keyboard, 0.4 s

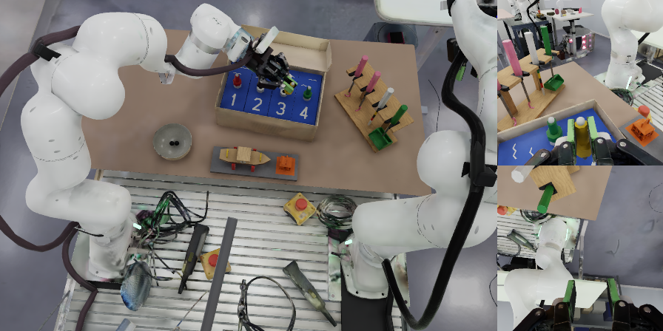R 541 771 554, 8 87 -48, 98 2 20, 41. L 141 974 648, 80 32 -51, -52 -5 -85, 14. Camera 1162, 1 93 37, 100 -1 0

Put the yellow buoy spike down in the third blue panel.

R> x1 L> a5 f5 w12 k1 e1 l4 x14
